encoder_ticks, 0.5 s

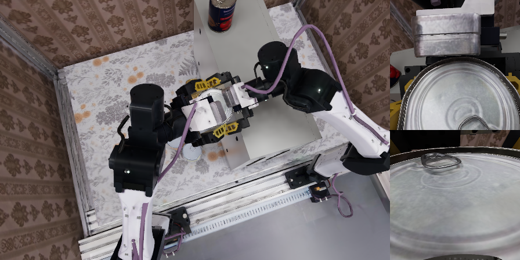R joints 37 94 112 -48 -46 -39, 252 48 421, 2 94 -35, 96 8 27, 92. L joints -29 87 124 -71 46 44, 240 54 469, 20 -89 -40, -95 -9 -29, 85. Camera 76 153 1006, 23 -8 -97, -31 -95 0
2474,3112,3322,1501,1525,1603,92,1717,3036,3464,1236,2567,2553,85

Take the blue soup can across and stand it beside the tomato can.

2475,3116,3309,1518,1524,1604,44,1719,3031,3458,1231,2563,2552,44
